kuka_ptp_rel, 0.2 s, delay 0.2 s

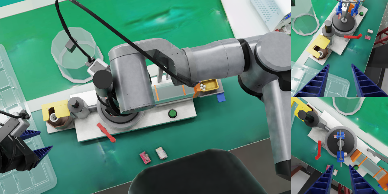R joints -87 -34 65 -101 -77 90 -38, 349 8 207, 15 10 -98, 56 -83 0, 37. L joints -28 101 -45 -115 131 40 149, 311 244 192, 17 -62 -77, -88 -45 17, 52. Camera 138 21 1119, 22 -7 -97, -29 -96 0

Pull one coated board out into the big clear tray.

R: PTP_REL {A1 1.18, A2 0.64, A3 1.31, A4 0.61, A5 1.62, A6 -1.42, A7 -0.18}
R: GRIP(36.1)
L: GRIP(52.4)
